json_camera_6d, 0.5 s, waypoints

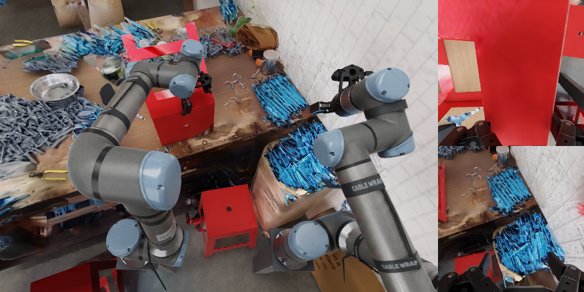R 368 -116 832, 0 6 100, 100 0 0, 87. L -161 -168 1056, -25 49 84, 31 86 -41, 75. Camera 1061, 2 -51 -86
{"right": {"position": [0.368, -0.116, 0.832], "rotation": [-0.003, -0.998, 0.056, 1.000, -0.004, -0.004], "gripper": 0.087}, "left": {"position": [-0.161, -0.168, 1.056], "rotation": [0.917, -0.163, 0.364, 0.313, 0.859, -0.405], "gripper": 0.075}}

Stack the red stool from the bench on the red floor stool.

{"right": {"position": [0.368, -0.116, 0.832], "rotation": [-0.003, -0.998, 0.056, 1.000, -0.004, -0.004], "gripper": 0.087}, "left": {"position": [-0.154, -0.193, 0.980], "rotation": [0.897, -0.205, 0.391, 0.384, 0.799, -0.463], "gripper": 0.035}}
